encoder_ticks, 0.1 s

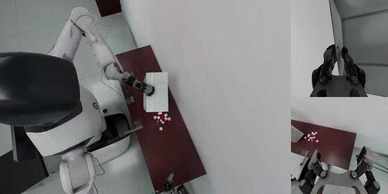R joints -110 -36 142 -110 -14 -21 65, 400 -490 313, 77 23 -60, 26 -96 -4, 120. L joints -20 -38 35 -131 120 11 -39, 426 11 392, 69 -72 -5, 24 29 -93, 11. Camera 305 -214 1112, 10 28 -96, 94 -34 0
797,1640,3663,791,1893,1806,2793,120,1822,1612,2441,557,3410,2168,1601,11

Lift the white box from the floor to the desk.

797,1640,3663,791,1893,1806,2793,120,1792,1690,2426,550,3295,2184,1696,0
